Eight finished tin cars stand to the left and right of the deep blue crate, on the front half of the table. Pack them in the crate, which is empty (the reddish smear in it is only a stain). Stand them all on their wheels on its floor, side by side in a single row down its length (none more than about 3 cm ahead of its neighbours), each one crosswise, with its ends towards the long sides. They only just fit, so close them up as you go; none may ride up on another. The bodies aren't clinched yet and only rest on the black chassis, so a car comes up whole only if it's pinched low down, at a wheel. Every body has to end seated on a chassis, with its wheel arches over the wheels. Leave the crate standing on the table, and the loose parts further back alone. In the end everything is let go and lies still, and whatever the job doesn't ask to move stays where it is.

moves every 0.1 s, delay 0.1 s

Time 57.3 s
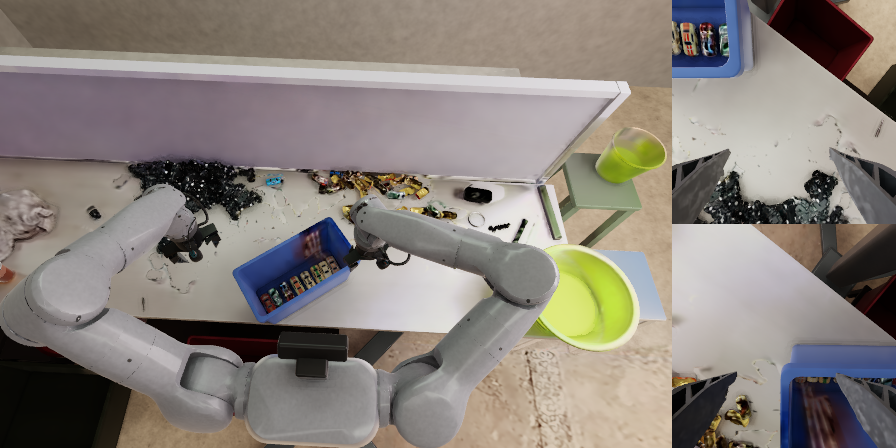C563 R524743342500600500415500447082e585656301 L407743348500600500415500448082e399632285

done
